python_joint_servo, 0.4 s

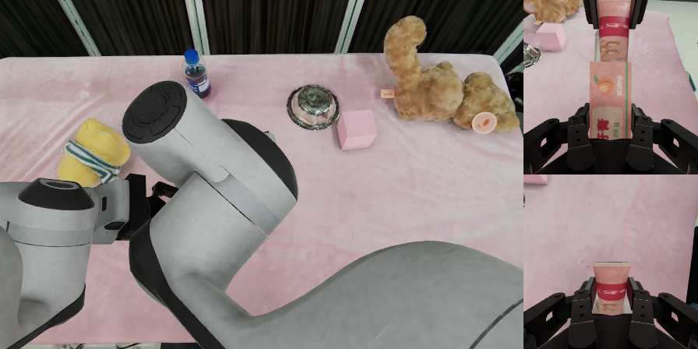R joints 14 -8 30 -138 -9 123 83, 344 27 213, 5 -24 -97, -98 -18 0, 35. L joints 43 -12 -39 -165 -82 117 107, 333 117 138, 14 -80 -58, -99 -17 0, 42. Camera 145 5 832, 38 0 -92, 4 -100 1
right.servo_j([0.250, -0.148, 0.515, -2.411, -0.163, 2.143, 1.457])
right.gripper.move(0.035)
left.servo_j([0.752, -0.212, -0.681, -2.879, -1.430, 2.044, 1.859])
left.gripper.move(0.042)

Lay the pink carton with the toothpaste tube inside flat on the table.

right.servo_j([0.259, -0.058, 0.539, -2.357, -0.194, 2.148, 1.522])
right.gripper.move(0.000)
